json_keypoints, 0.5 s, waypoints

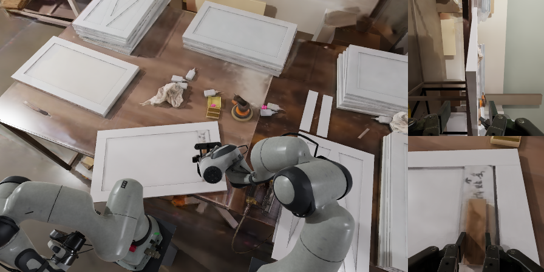R 438 160 36, 53 26 -81, 44 -90 0, 29. L -3 542 7, 100 -10 0, 0 0 100, 56. Camera -43 -15 1203, 44 17 -88, 36 -93 0
{"right": {"points": [374.9, 129.0, 133.1, 427.2, 182.4, 36.0, 448.8, 138.2, 35.8]}, "left": {"points": [-122.5, 553.3, 7.6, -3.0, 541.6, 45.1, -3.2, 541.5, -30.5]}}

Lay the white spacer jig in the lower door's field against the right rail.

{"right": {"points": [375.0, 121.2, 130.3, 414.9, 196.1, 31.8, 458.5, 105.8, 31.7]}, "left": {"points": [-122.6, 553.1, 7.6, -3.0, 541.6, 44.7, -3.2, 541.5, -30.2]}}
